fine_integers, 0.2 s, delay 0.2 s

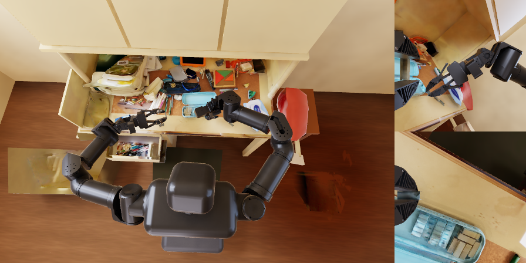R 497 -72 69, 1 21 -98, 88 45 11, 11. L 446 170 196, 30 -95 -9, -75 -18 -64, 32. Camera 27 -21 1231, 30 1 -95, 3 -100 0
49668,-7181,6860,-15671,-25963,-2855,1118,44577,17044,19571,11566,-17243,18233,3167

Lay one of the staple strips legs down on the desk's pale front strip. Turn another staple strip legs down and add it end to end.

49286,-929,6257,-19632,-23410,-2165,0,44581,17041,19587,11562,-17252,18240,2114
